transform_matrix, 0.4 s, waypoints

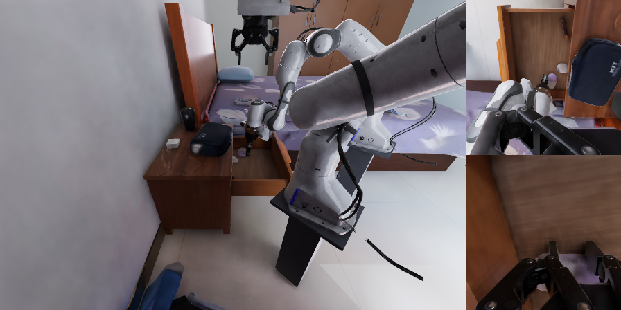R 497 29 -150, 13 1 -99, -57 82 -7, 40. L 311 253 401, 12 -12 -99, 71 70 0, 89. Camera -135 791 484, 59 -58 -55, -70 -71 0
right matrix: -0.809 -0.573 0.132 0.497 -0.577 0.817 0.011 0.029 -0.114 -0.067 -0.991 -0.150; gripper: 0.040
left matrix: -0.693 0.711 0.119 0.311 0.701 0.703 -0.122 0.253 -0.170 -0.001 -0.985 0.401; gripper: 0.089

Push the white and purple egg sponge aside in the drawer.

right matrix: -0.781 -0.573 0.249 0.553 -0.573 0.816 0.081 0.078 -0.249 -0.079 -0.965 -0.147
left matrix: -0.693 0.711 0.119 0.311 0.701 0.703 -0.122 0.253 -0.170 -0.001 -0.985 0.402
